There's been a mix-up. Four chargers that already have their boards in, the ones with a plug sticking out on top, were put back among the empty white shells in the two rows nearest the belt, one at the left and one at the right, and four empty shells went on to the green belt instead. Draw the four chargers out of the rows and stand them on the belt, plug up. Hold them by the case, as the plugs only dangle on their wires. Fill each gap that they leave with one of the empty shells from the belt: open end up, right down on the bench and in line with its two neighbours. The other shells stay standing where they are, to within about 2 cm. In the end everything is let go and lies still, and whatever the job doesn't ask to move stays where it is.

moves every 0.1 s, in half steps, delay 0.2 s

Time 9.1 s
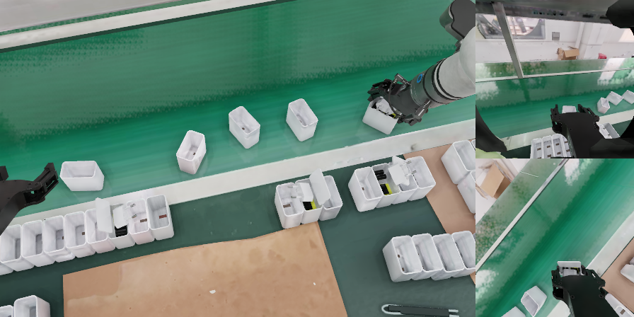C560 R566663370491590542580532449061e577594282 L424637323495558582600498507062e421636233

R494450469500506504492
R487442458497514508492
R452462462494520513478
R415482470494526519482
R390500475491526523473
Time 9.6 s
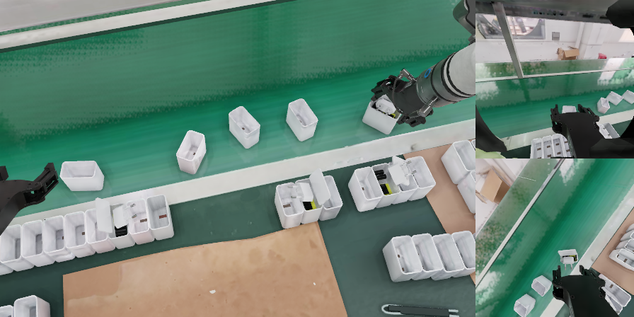C560 R562653362490591541573535441051e584591279 L424637323495558582600498507062e421636233

R387508481489528523482
R403514487490524519490
R419518490492518515500
R452522498495514509500
R475522505497508506500
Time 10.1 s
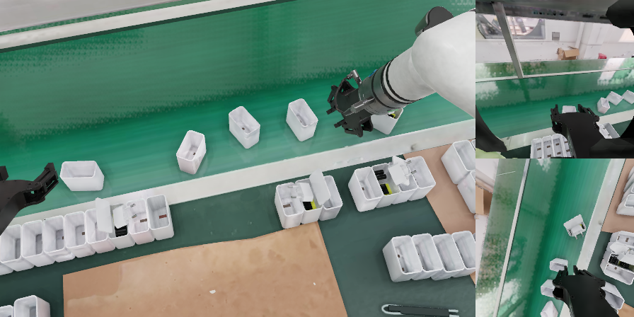C560 R538653357482591537547541422021e577591282 L424637323495558582600498507062e421636233

R493514505
R496506502
hold
hold
R495518507
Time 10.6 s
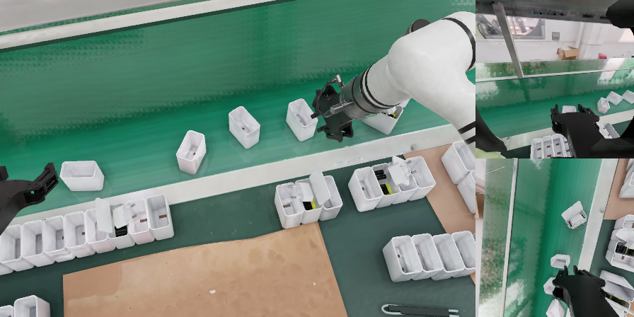C560 R533656357481591536541541418020e573593283 L424637323495558582600498507062e421636233

R492532513
R493526509
R493522507
R493520509
R495522507
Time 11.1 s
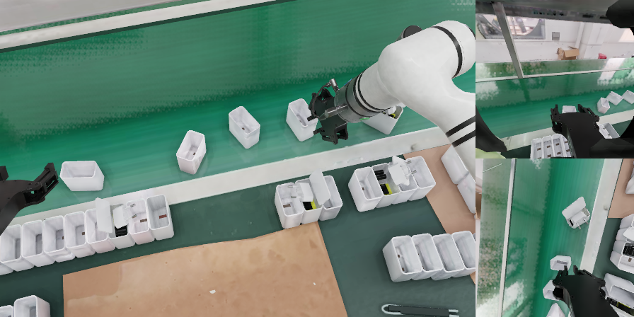C560 R532661359481591536541541418020e571595283 L424637323495558582600498507062e421636233

R495518507
R497514506
R497512506
R497512506
R495514505
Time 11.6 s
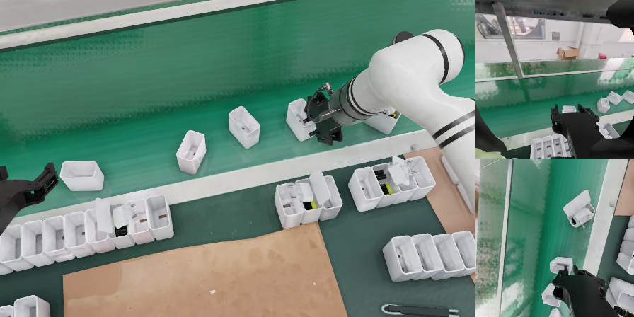C560 R532665361481591536541541418020e569597283 L424637323495558582600498507062e421636233

R495512505
R498506502500498498479
R500500500500498498479
R500500500500500500491
hold
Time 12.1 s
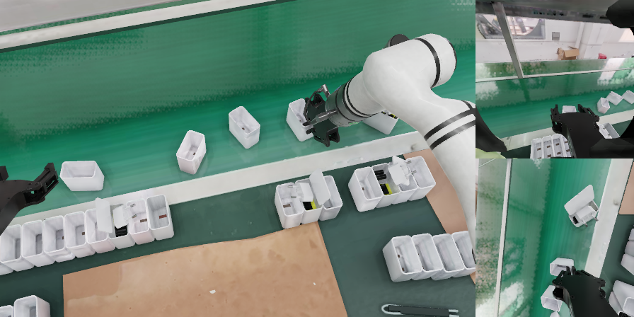C560 R531667362481591536541541419005e567598284 L424637323495558582600498507062e421636233

hold
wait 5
R500490500
R500480500
R500456500498502498499
R500440498496504498498
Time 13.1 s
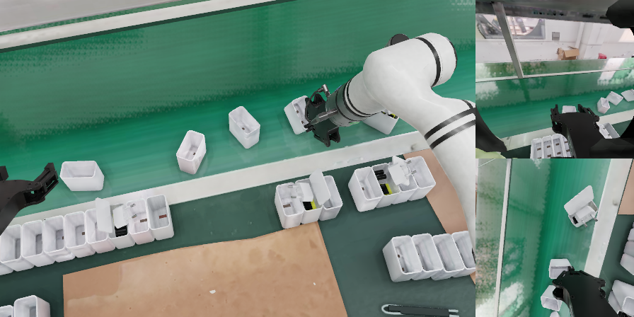C560 R531667361481591536541541418002e566597283 L424637323495558582600498507062e421636233

R505428476492506499498
R514426453488510497498
R529448425479512493498
R538470402471512491498
R545486392469514488498
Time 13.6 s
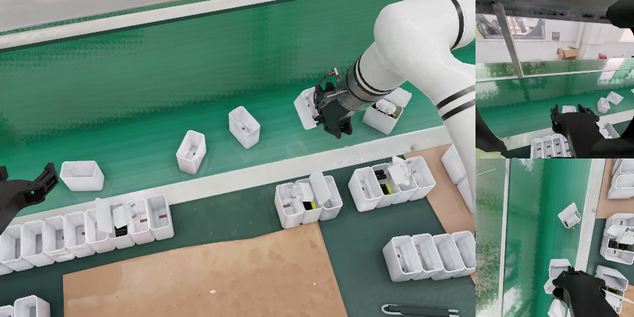C560 R534653354486595528536532412002e564588283 L424637323495558582600498507062e421636233

R543490394471514489498
R539496408475512491498
R533498423481510492498
R522504450489506495498
R511508471492502497498
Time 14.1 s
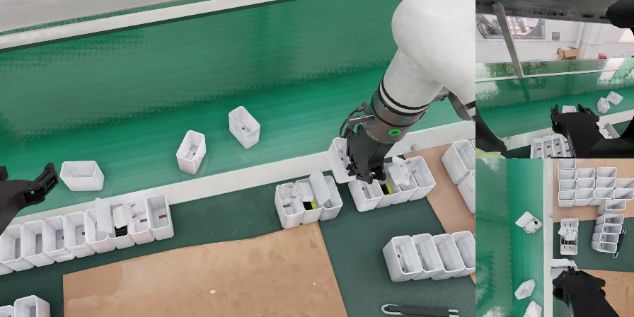C560 R544650328497600505525505403002e569585282 L424637323495558582600498507062e421636233

R505506489
hold
hold
hold
R498506500
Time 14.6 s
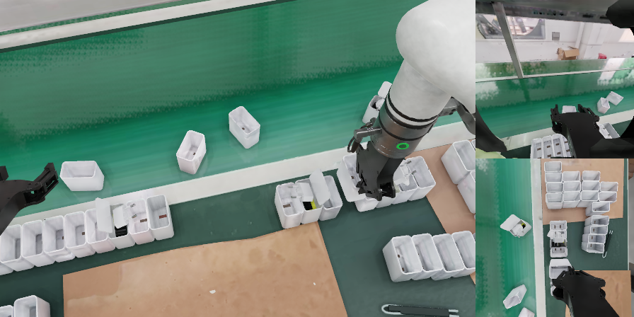C560 R546651323499600500523500403002e572586282 L424637323495558582600498507062e421636233

R498514500
R498520502
R498524502
R498532502
R498536502
R500530500
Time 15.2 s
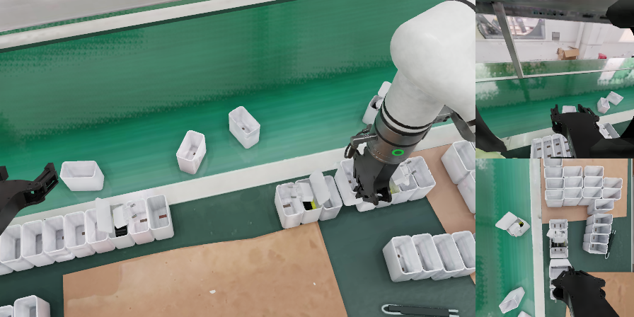C560 R546655322499600499524500403002e573589282 L424637323495558582600498507062e421636233

R500524500
R498522502
R498520502
R500516502
R500514502
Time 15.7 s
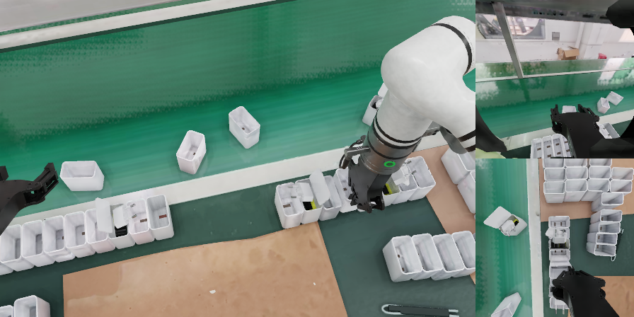C560 R546662322499600499524500403002e575593282 L424637323495558582600498507062e421636233

R500514502
R500516502
R500510502
R500504500
R500502502
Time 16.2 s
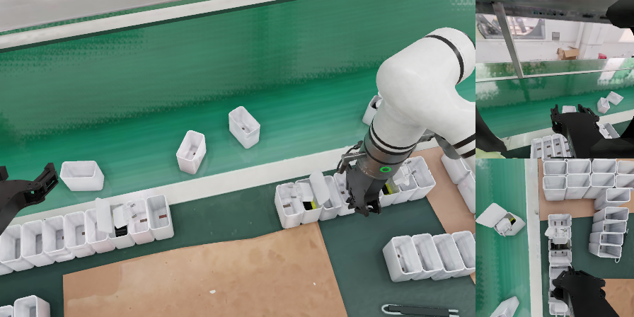C560 R546666323499600499524500403002e575595282 L424637323495558582600498507062e421636233

R500502502500500500514
R500500502500500500512
R500500502502500500509
hold
hold
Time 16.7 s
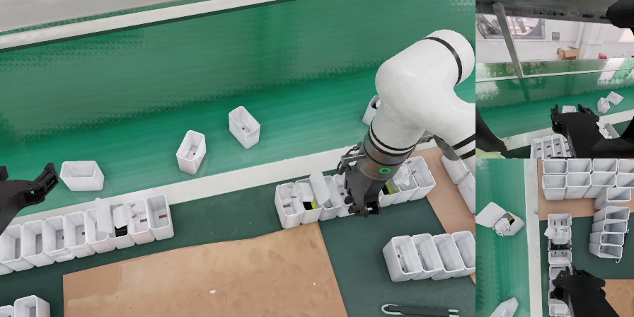C560 R545666322499600499524500403012e575595282 L424637323495558582600498507062e421636233

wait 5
R500494500
R500486500
R500470500
R500456498
R506452503507500493513
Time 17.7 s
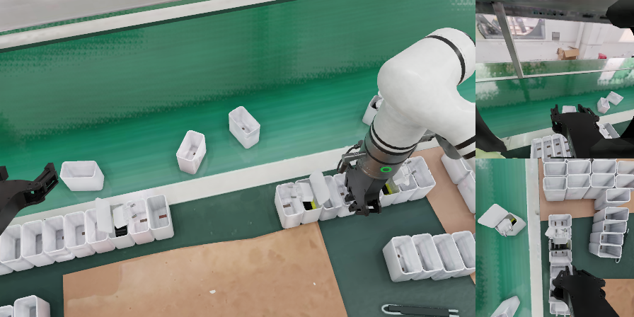C560 R546664323499600500523500403013e576594282 L424637323495558582600498507062e421636233

R515454508512502485513
R525458511519502478526
R531460514523502475520
R534466516523500475528
R538472521523500475519
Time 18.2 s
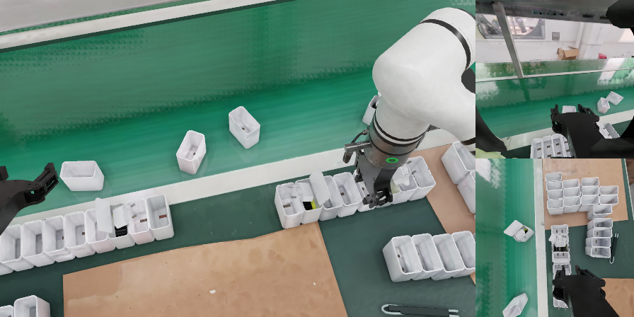C560 R548654324508599508521506402033e575589282 L424637323495558582600498507062e421636233

R534492518521502478511e507484495
R526510515516502482500e506492497
R513512512512500487500
R505510507507498493500
R500508500
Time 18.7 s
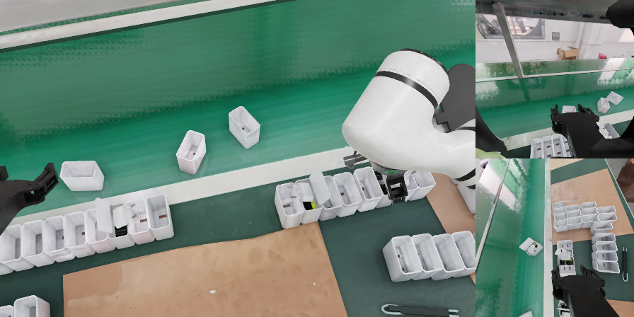C560 R557651329529592527522521405061e576585281 L424637323495558582600498507062e421636233

R502506498
hold
hold
hold
hold
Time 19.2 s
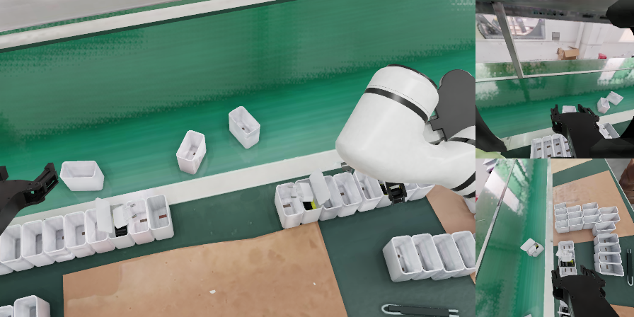C560 R558652330530591529523523405061e577586281 L424637323495558582600498507062e421636233

R504514504
R507528509
R511534507
R513534508
R509526507
R504520504
R501516506
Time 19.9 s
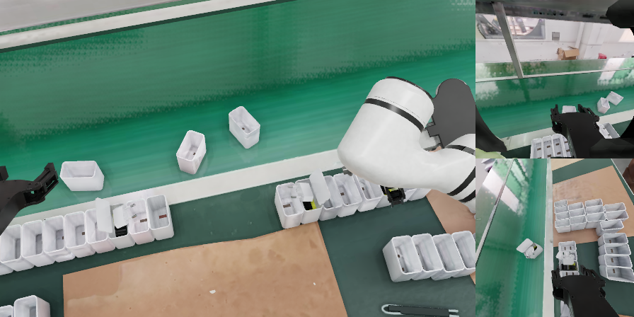C560 R559658332530591530523523405061e578589281 L424637323495558582600498507062e421636233

R503516508
R503518506
R506520503
R506518501
R504516500
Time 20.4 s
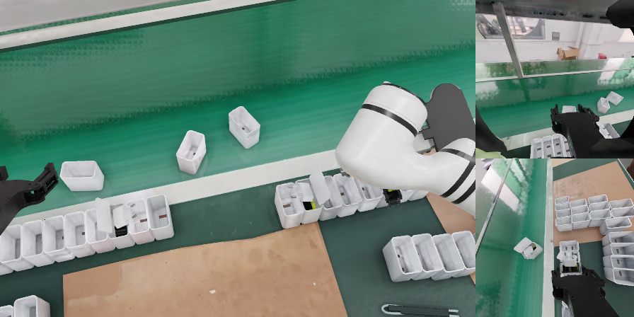C560 R560663333530591530523523406061e578592281 L424637323495558582600498507062e421636233

R502514500
R502508500500500498460
R500502500500500498460
R500502498500500500460
R500502498500500500460
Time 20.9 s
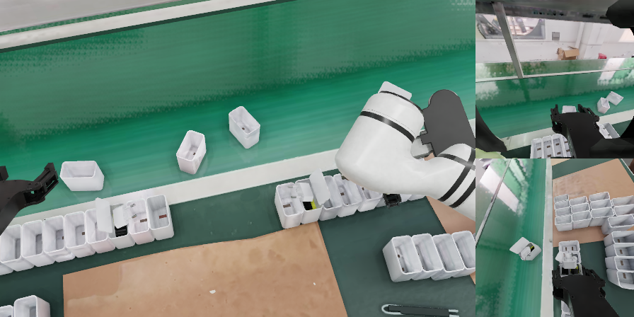C560 R561666334531590530523523406058e578594281 L424637323495558582600498507062e421636233

R500502498500500500460
R494500497
R489498495
R489498495
R494498497
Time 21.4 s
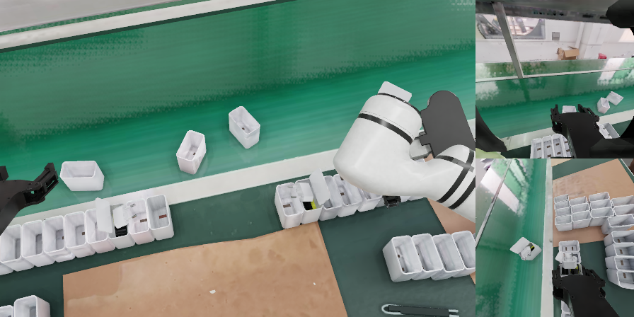C560 R560666334531590530523523406058e578594282 L424637323495558582600498507062e421636233

hold
hold
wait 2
R500492500
R502484500
R504464502
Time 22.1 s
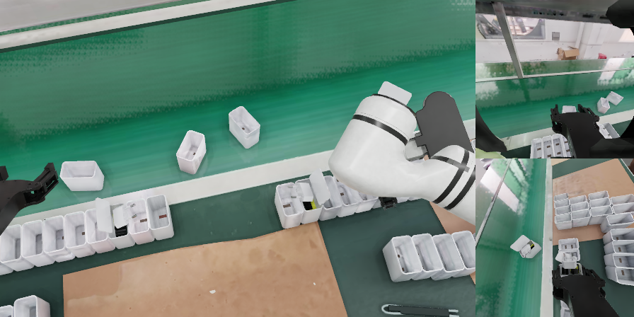C560 R559665333531590530523523406058e577593282 L424637323495558582600498507062e421636233

R505448505
R505438505
R505436505
R486450531500488500490
R469464555500474500490
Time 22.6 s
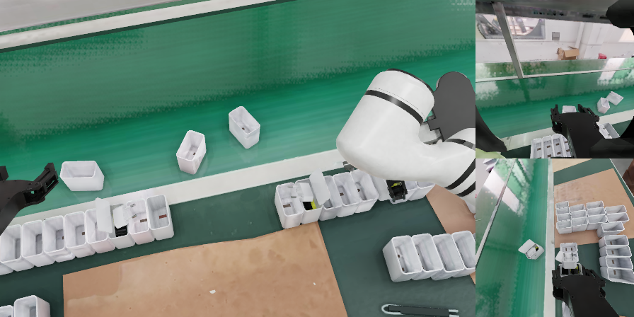C560 R560655333531590529524523406058e576588281 L424637323495558582600498507062e421636233

R449492577502460502490
R442514586502448502490
R440528586502444502490
R442530586502446502490
R453536571500454502490
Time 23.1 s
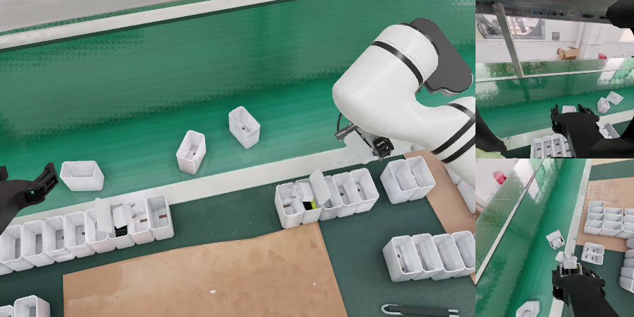C560 R550652349519590538556522420058e570586282 L424637323495558582600498507062e421636233

R463542556500460502490
R478536532500474502490
R488528513502486502490
R498516504500492502490
R502504502
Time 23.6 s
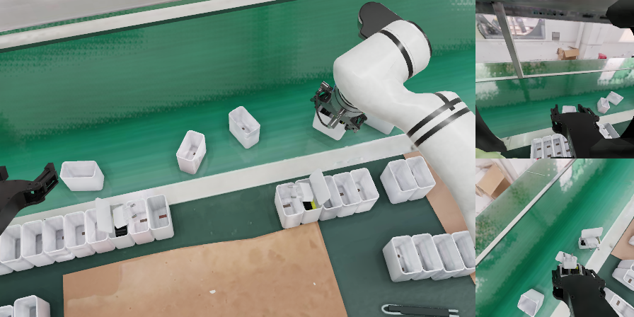C560 R541660364505590542580522444058e563591283 L424637323495558582600498507062e421636233

R500498504
R496498504
R496498502
hold
hold
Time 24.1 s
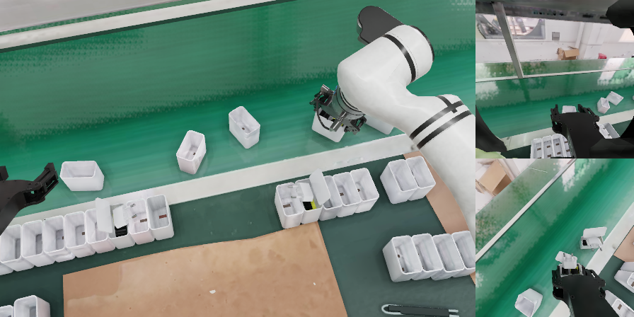C560 R541662364503591542582522447058e564592283 L424637323495558582600498507062e421636233

hold
hold
R502506502
R502512504
R502516502500502500490
R502512500
